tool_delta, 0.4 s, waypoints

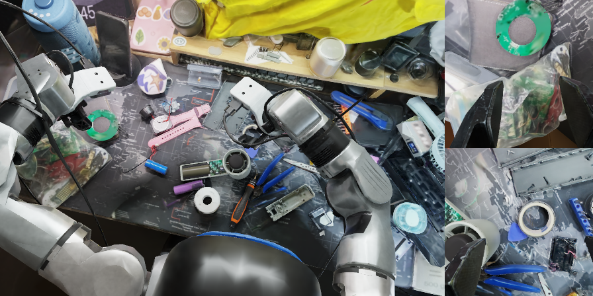R 70 652 221, -23 96 15, 69 5 72, 82. L -284 617 232, -9 100 1, 56 6 -82, 44. Camera 737, 0 96 26, 100 0 0

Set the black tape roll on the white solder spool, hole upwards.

R505503495496500498500 L500500500500500500499
